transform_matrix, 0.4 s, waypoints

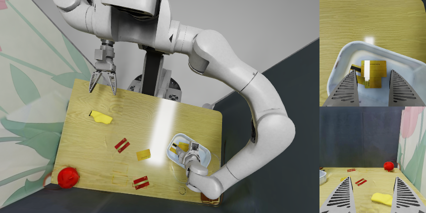R 168 -198 216, 97 12 -21, 12 -99 0, 119. L 361 319 54, -21 -1 -98, -1 100 -1, 94. Base. Camera 323 151 993, -19 -5 -98, -23 97 0
right matrix: 0.210 0.125 0.970 0.168 0.027 -0.992 0.122 -0.198 0.977 0.000 -0.212 0.216; gripper: 0.119
left matrix: -0.977 -0.006 -0.211 0.361 -0.005 1.000 -0.007 0.319 0.211 -0.005 -0.977 0.054; gripper: 0.094
base: 0.000 0.000 0.000

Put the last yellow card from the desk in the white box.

right matrix: 0.212 0.125 0.969 0.168 0.027 -0.992 0.122 -0.198 0.977 0.000 -0.214 0.216
left matrix: -0.978 -0.005 -0.210 0.364 -0.004 1.000 -0.004 0.320 0.210 -0.003 -0.978 0.173; gripper: 0.095
